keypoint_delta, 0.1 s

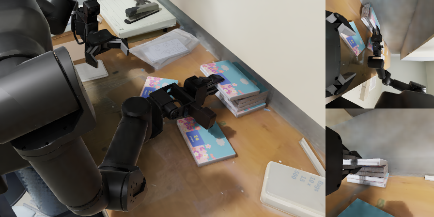R 172 636 800, 79 10 60, -9 100 -4, 18. L -150 597 855, 59 26 -76, -79 0 -61, 106. Camera 727, 0 68 73, 100 0 0

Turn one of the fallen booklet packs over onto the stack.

R501500501497519501501483502 L500500500
